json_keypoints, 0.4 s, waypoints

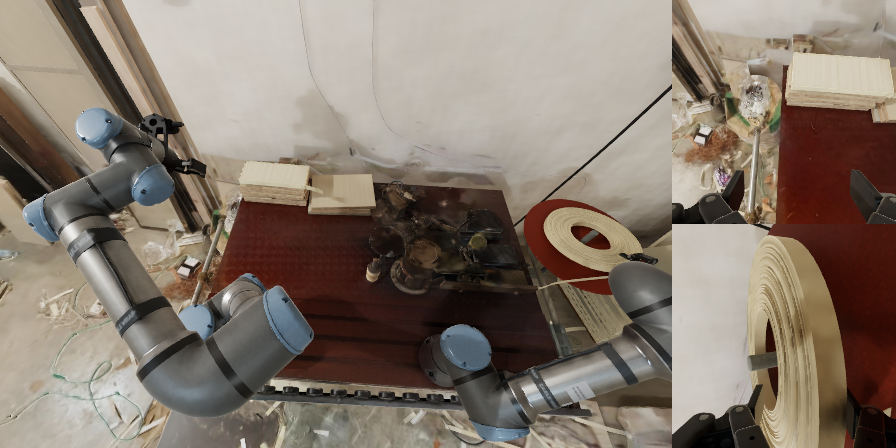R 374 -1058 51, 84 16 -51, -51 -9 -86, 63. L 376 428 409, 46 -2 -89, 2 -100 3, 88. Camera -189 -34 1031, 56 4 -83, 7 -100 0
{"right": {"points": [273.2, -1077.0, 112.3, 395.5, -1054.7, 86.3, 353.2, -1062.0, 14.7]}, "left": {"points": [320.6, 430.3, 515.5, 377.0, 374.1, 410.8, 374.7, 481.6, 407.2]}}

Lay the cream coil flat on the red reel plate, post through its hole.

{"right": {"points": [272.1, -1076.5, 101.7, 394.0, -1054.2, 73.4, 350.2, -1061.9, 2.5]}}
